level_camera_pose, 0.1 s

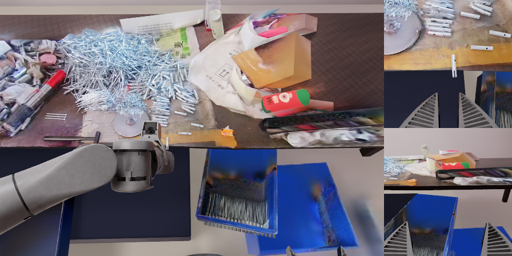R 313 624 17, 0 36 93, 100 1 0, 119. L -93 654 279, 1 91 41, 100 -1 0, 30. Camera 964, 1 86 52, 100 -1 0
R578656254500536593600501500119 L477664320501591541600499500030

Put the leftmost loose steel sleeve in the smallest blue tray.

L478658334497593536600501505030
